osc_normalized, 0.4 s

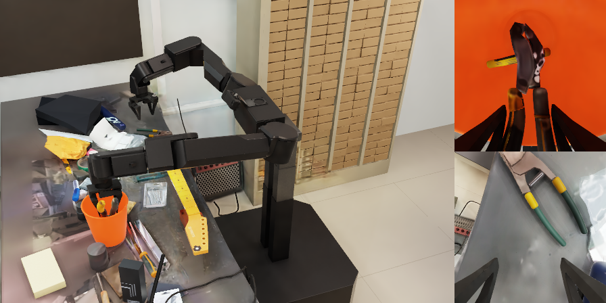R 462 -456 59, -4 21 -98, 90 43 5, 70. L 719 247 140, 2 27 -96, -100 -7 -4, 51. Base. Camera 770 1609 1267, -26 -78 -56, -95 32 0

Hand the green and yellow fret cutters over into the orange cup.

[0.000, 0.000, 0.000, 0.000, 0.000, 0.000, -0.42, 0.001, 0.004, -0.057, 0.000, 0.000, -0.005, 0.79, 0.000, 0.000, 0.000]
